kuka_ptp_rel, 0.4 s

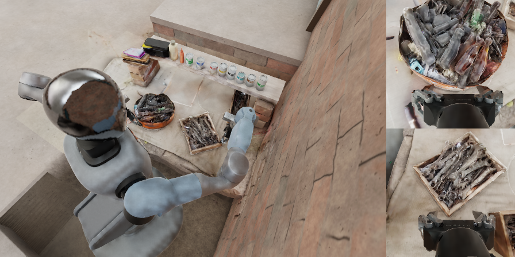R joints 12 77 -56 45 4 5 -73, 568 -16 95, -15 27 -95, 84 54 2, 87. L joints 128 -24 -52 -109 -74 23 -6, 234 448 24, 39 -9 -92, 1 -100 10, 104. Camera 36 -417 1273, 31 41 -86, 79 -61 0

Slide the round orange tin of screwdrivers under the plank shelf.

R: GRIP(86.0)
L: PTP_REL {A1 -7.00, A2 8.07, A3 5.96, A4 5.49, A5 -1.98, A6 -0.89, A7 3.10}
